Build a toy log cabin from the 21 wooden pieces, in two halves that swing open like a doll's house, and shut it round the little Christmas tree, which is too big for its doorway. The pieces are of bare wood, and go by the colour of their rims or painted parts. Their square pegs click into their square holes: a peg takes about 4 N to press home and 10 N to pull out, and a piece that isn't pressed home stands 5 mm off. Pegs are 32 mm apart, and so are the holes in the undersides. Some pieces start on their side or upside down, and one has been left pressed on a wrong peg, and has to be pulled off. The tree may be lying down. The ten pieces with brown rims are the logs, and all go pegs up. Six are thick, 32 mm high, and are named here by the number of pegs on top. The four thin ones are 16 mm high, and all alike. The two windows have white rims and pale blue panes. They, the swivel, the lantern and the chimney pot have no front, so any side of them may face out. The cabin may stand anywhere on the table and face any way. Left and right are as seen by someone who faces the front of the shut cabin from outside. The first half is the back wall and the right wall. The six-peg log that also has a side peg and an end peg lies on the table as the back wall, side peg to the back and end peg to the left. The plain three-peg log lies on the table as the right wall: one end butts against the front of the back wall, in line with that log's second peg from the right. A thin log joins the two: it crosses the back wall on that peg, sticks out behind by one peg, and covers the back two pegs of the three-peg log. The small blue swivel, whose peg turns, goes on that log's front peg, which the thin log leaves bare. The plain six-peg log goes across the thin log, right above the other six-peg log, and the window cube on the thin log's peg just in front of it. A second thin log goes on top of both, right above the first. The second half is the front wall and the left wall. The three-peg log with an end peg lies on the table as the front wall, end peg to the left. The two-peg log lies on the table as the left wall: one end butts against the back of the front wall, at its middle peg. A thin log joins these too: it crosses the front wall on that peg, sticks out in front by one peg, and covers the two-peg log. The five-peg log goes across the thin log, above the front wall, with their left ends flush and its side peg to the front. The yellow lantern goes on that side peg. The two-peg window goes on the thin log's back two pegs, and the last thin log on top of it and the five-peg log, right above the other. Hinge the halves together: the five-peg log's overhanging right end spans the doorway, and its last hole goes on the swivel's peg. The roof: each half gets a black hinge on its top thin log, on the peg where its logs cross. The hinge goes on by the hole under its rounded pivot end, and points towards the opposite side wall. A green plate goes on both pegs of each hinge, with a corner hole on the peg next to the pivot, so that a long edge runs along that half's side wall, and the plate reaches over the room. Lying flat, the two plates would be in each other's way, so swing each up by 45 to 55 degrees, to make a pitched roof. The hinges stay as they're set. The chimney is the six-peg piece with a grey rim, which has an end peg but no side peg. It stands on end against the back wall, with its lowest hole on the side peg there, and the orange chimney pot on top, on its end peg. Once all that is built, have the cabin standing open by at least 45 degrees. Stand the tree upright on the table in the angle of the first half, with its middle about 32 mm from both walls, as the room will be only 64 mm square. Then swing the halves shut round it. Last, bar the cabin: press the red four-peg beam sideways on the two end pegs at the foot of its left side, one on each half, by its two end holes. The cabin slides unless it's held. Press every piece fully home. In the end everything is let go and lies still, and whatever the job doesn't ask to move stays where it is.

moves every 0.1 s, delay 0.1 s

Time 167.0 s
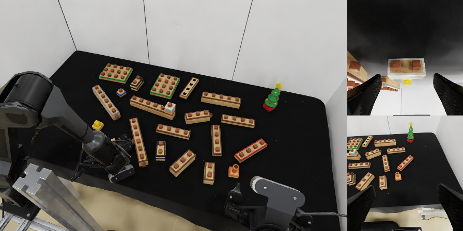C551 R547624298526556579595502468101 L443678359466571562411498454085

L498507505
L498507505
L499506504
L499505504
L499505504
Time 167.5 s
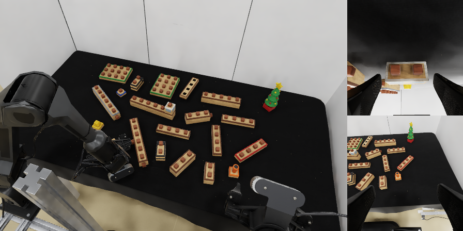C551 R547624298526556579595502468101 L442681361467571562411498454085

L499504502
L500502501
L500501500500500499460
L501501500500500499460
L501501500500500499460
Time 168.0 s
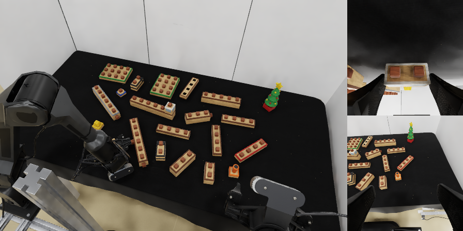C551 R547624298526556579595502468101 L442681362467571562411499454063

L501500499499500499460
L501500499499500499460
L501500499499501499460
L501501499
hold
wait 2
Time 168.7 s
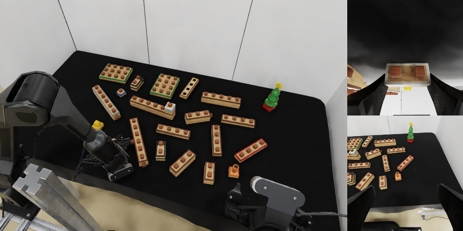C551 R547624298526556579595502468101 L442681362467571562411499455063

hold
hold
L501489500
L502478501501500500490
L498469503499495498490
L493463506497489496490
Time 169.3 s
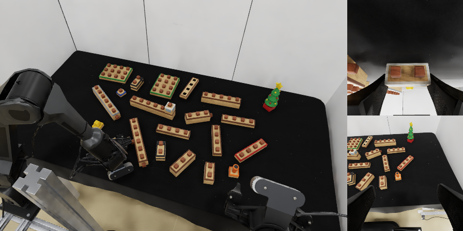C551 R547624298526556579595502468101 L443678362471574561410501456063

L490469509495484493490
L489477512494481491490
L489484512494481490490
L492488512494481488490
L495490512495481486490
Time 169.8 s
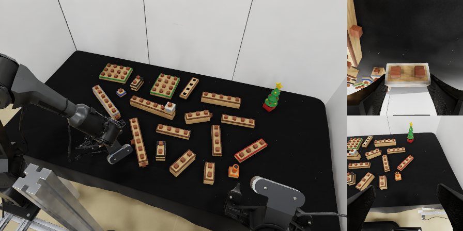C551 R547624298526556579595502468101 L439670367469584545425508434063

L498491513495481485490
L498490515496481484490
L499490516497482484490
L499489518498482483490
L500488520499482483490
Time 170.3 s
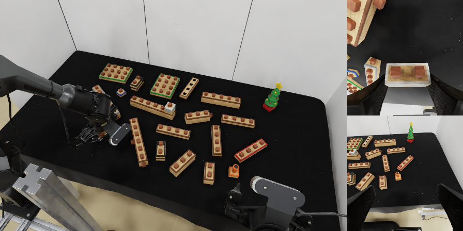C551 R547624298526556579595502468101 L437668372477591535445517418063

L499488522501482483490
L499488524503482483490
L498489526504482483490
L497490528505481482490
L494491529506481483490
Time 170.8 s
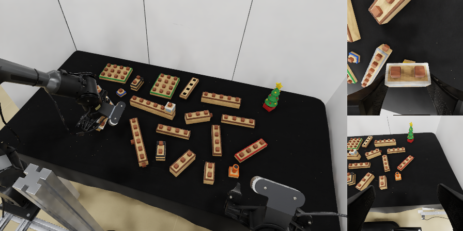C551 R547624298526556579595502468101 L435665382490594534472530409063

L491491529506481484490
L488493529506481484490
L487494530507481484490
L486495530508481484490
L485496530508481484490
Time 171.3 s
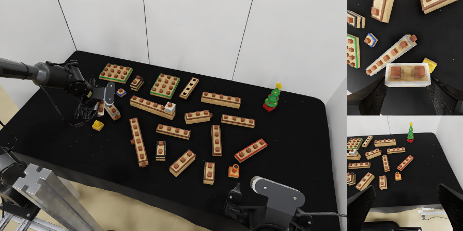C551 R547624298526556579595502468101 L430663395501591541503541409063

L483496530508482484490
L481497530509482485490
L480500527508483484490
L481503524507483483490
L482507520505484482490
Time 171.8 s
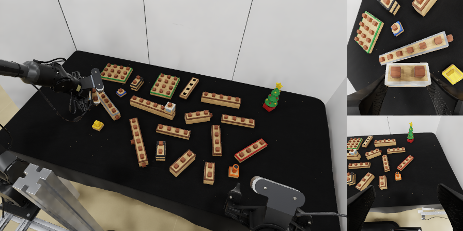C551 R547624298526556579595502468101 L422663406509585552536546419063

L483509518504485482490
L484509513503486481490
L485509510501486479490
L488509506499486478490
L491509502497488477490
